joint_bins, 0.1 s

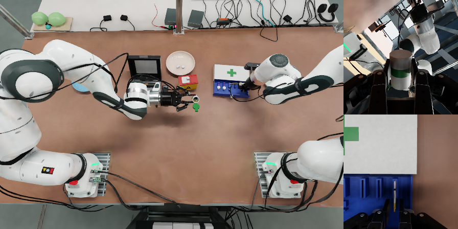R joints -19 21 26 -143 -48 166 58, 463 -409 27, 14 0 -99, -12 -99 -1, 19. L joints -8 38 -37 -127 -123 119 30, 336 -63 183, -1 -100 0, 82 -1 57, 34. Camera -11 32 940, 33 2 -95, -1 -100 -3

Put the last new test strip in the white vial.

128 128 128 128 128 128 128 57 128 128 128 128 128 128 128 0
